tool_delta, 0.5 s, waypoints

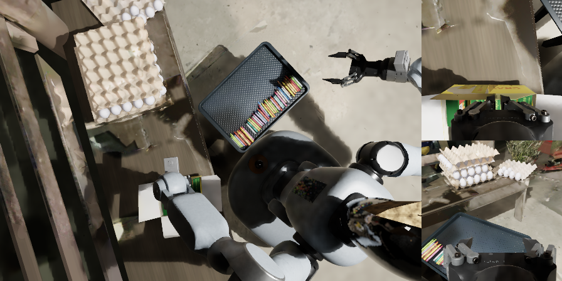R 415 997 310, -80 57 20, 25 2 97, 85. L -114 1120 -96, 0 100 0, 99 0 12, 10. Camera 1242, 0 100 5, 100 0 0

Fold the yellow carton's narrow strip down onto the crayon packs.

R500500500500500500501 L470498508500500499498
